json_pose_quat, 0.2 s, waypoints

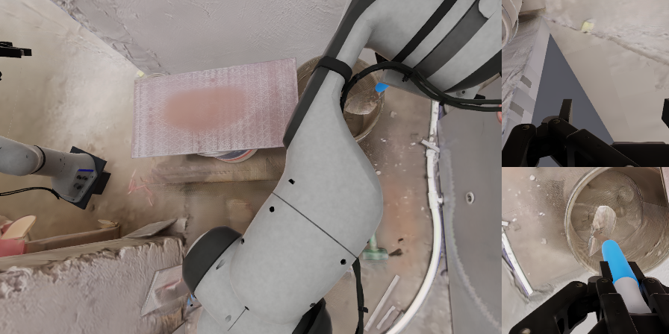R 554 -585 586, 5 15 -99, -2 99 15, 23. L 350 529 515, 48 -1 -88, 0 100 -1, 89. Camera 216 -520 1168, 7 24 -97, 38 -90 -20
{"right": {"position": [0.554, -0.585, 0.586], "rotation": [0.027, -0.006, 0.997, 0.076], "gripper": 0.023}, "left": {"position": [0.350, 0.529, 0.515], "rotation": [0.247, 0.000, 0.969, -0.004], "gripper": 0.089}}

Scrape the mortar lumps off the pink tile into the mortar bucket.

{"right": {"position": [0.559, -0.592, 0.587], "rotation": [0.025, 0.016, 0.994, 0.107], "gripper": 0.000}}
